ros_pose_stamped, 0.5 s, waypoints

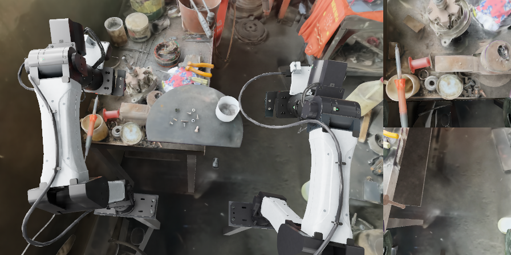R 272 -238 301, 64 6 -77, 10 -99 1, 98. L 275 270 321, 50 0 -86, -1 -100 -1, 98. Camera -121 -1 853, 46 3 -89, 8 -100 1
right_pose: {position: {x: 0.2716, y: -0.2382, z: 0.3010}, orientation: {x: -0.939, y: -0.050, z: -0.339, w: 0.013}}
right_gripper: {position: 0.0982}
left_pose: {position: {x: 0.2754, y: 0.2702, z: 0.3210}, orientation: {x: -0.965, y: 0.007, z: -0.260, w: 0.002}}
left_gripper: {position: 0.0982}

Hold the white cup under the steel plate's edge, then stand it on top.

right_pose: {position: {x: 0.2223, y: -0.1075, z: 0.2653}, orientation: {x: -0.805, y: -0.164, z: -0.558, w: 0.114}}
